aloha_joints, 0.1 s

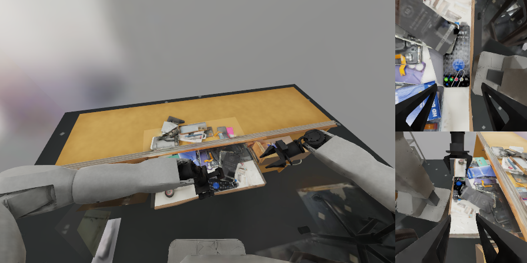R joints -19 -64 37 98 -28 3 75, 454 -252 147, -18 80 -58, 98 21 -1, 49. L joints 57 48 -96 -117 51 50 5, 379 10 55, 6 -41 -91, -98 -19 2, 89. Torso joints -343. Base. Camera 160 59 727, 63 0 -77, 0 -100 0
[0.997, 0.832, -1.681, -2.046, 0.885, 0.872, 0.095, 0.99, -0.324, -1.120, 0.637, 1.716, -0.488, 0.046, 1.308, 0.54, -0.343, 0.000, 0.000, 0.000]

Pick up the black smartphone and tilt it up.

[0.998, 0.829, -1.682, -2.039, 0.885, 0.865, 0.095, 0.99, -0.324, -1.123, 0.637, 1.716, -0.490, 0.046, 1.308, 0.56, -0.343, 0.000, 0.000, 0.000]
